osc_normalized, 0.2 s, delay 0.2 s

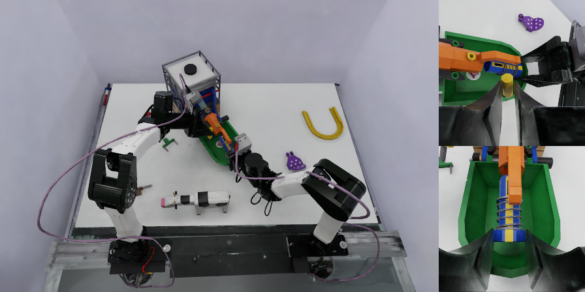R 339 -21 89, 85 46 -25, 48 -88 5, 38. L 380 66 182, 21 -92 -32, -79 -35 50, 13. Camera -169 60 981, 52 -3 -86, -3 -100 2

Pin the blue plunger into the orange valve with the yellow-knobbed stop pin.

[0.000, 0.004, 0.003, 0.000, -0.002, 0.006, 1.00, 0.034, -0.030, 0.026, -0.037, -0.190, -0.080, 1.00]
